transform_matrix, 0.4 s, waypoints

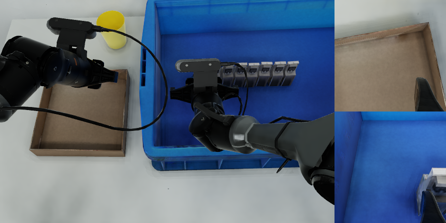R 384 -32 81, 84 1 -55, 2 -100 1, 26. L 341 199 167, 47 -7 -88, -17 -98 -1, 27. Camera -19 -1 715, 45 7 -89, 3 -100 -6
right matrix: 0.548 0.022 0.836 0.384 0.022 -1.000 0.012 -0.032 0.836 0.012 -0.548 0.081; gripper: 0.026
left matrix: 0.868 -0.173 0.466 0.341 -0.158 -0.985 -0.072 0.199 0.472 -0.011 -0.882 0.167; gripper: 0.027

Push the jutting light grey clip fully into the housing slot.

right matrix: 0.542 0.009 0.840 0.384 0.015 -1.000 0.001 -0.034 0.840 0.011 -0.542 0.085; gripper: 0.000
left matrix: 0.868 -0.173 0.466 0.341 -0.158 -0.985 -0.072 0.198 0.471 -0.011 -0.882 0.167; gripper: 0.028
